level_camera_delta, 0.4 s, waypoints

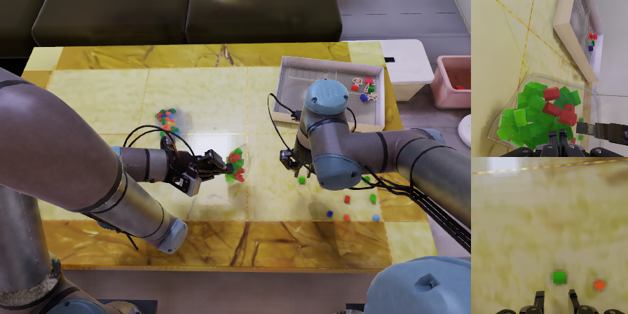R 146 784 387, -1 100 -1, 99 1 -11, 26. L -48 751 384, 84 50 19, 49 -87 11, 4. Camera 857, -4 87 49, 100 4 0

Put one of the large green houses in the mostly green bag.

R507509497501495499501 L500501500499500499496
